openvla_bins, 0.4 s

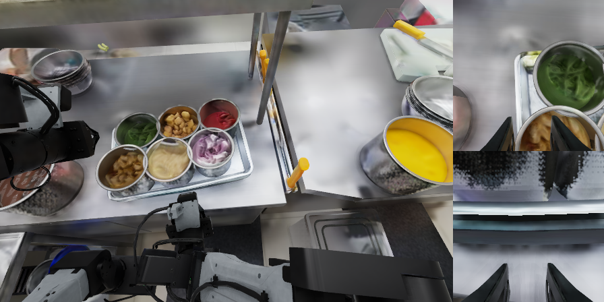R -101 145 515, -19 -53 83, 98 -18 11, 32. L -305 -30 409, -11 -21 97, 98 -17 8, 32. Camera 551, -1 -47 -88

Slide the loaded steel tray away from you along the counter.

128 128 128 128 128 128 84 128 128 128 128 128 128 83
